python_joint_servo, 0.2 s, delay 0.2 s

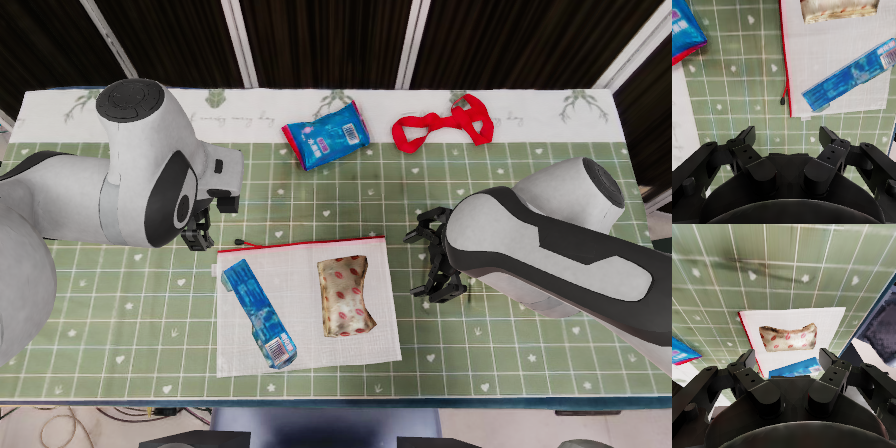R joints 58 -21 -57 -159 21 144 25, 365 -146 145, -5 50 -87, -100 -9 1, 85. L joints 11 -6 -17 -148 -3 142 40, 436 206 152, 0 0 -100, -100 -2 0, 85. Camera 151 -15 851, 37 0 -93, 3 -100 1
right.servo_j([1.008, -0.363, -0.999, -2.777, 0.370, 2.508, 0.431])
right.gripper.move(0.085)
left.servo_j([0.190, -0.109, -0.297, -2.588, -0.047, 2.486, 0.693])
left.gripper.move(0.085)

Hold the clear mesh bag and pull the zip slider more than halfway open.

right.servo_j([1.017, -0.366, -1.005, -2.777, 0.375, 2.510, 0.426])
left.servo_j([0.190, -0.100, -0.298, -2.583, -0.046, 2.487, 0.691])
